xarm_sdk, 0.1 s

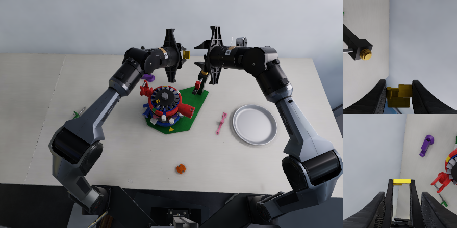R 429 -43 365, 56 57 -61, -70 -7 -71, 40. L 460 12 329, 64 -50 -59, 70 7 71, 27. Camera -17 24 871, 42 2 -91, 5 -100 0
right.set_servo_cartesian([428.6, -43.0, 364.8, -130.6, 20.8, -61.4])
right.set_gripper_position(337)
left.set_servo_cartesian([460.3, 11.9, 329.1, 129.6, 23.1, 69.9])
left.set_gripper_position(234)

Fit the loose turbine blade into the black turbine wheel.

right.set_servo_cartesian([433.1, -38.5, 361.6, -130.5, 20.8, -61.3])
right.set_gripper_position(343)
left.set_servo_cartesian([460.4, 11.8, 329.2, 129.5, 23.0, 69.8])
left.set_gripper_position(137)
